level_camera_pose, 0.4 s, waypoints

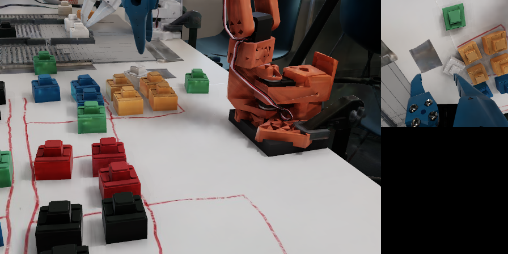R -62 167 628, 1 100 2, -9 2 -100, 46. Camera 228, 3 43 90, 100 -6 0
R485542407501600502491502400046

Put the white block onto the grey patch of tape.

R482543403501600502448502415047
